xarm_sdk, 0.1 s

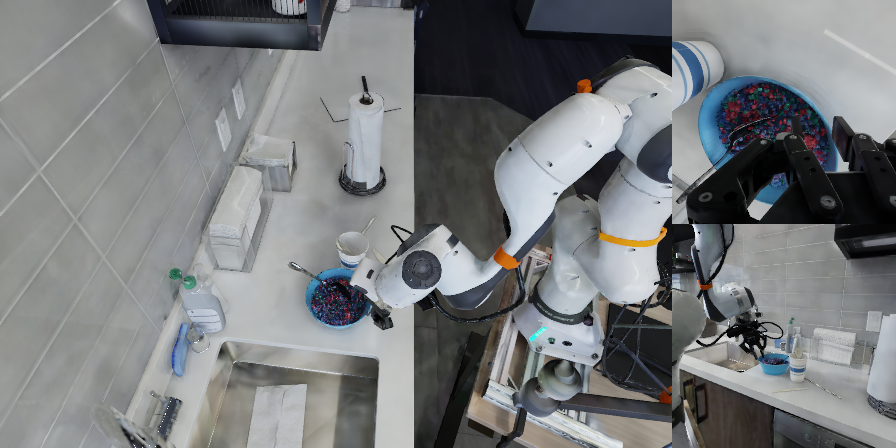R 405 230 265, 31 -19 -93, -67 65 -36, 32. Camera 245 708 1157, 31 -58 -76, -88 -47 0
arm.set_servo_cartesian([405.4, 230.2, 264.5, -158.8, 4.4, -132.6])
arm.set_gripper_position(308)

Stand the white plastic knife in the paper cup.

arm.set_servo_cartesian([402.9, 193.9, 263.5, -160.7, 11.1, -145.9])
